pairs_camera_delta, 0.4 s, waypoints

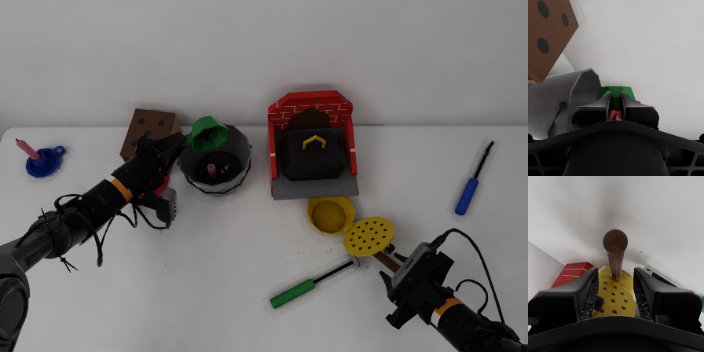R 236 167 710, -29 -30 91, -60 79 7, 35. L -160 -62 733, 61 -61 50, 15 -53 -84, 11. Camera 776, 0 -44 -90

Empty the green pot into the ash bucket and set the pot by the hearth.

R: position x=+0 y=+0 z=+0 grip=+1 | L: position x=+6 y=-4 z=-16 rotation rx=+13.2 ry=-9.3 rz=+13.6 grip=-11
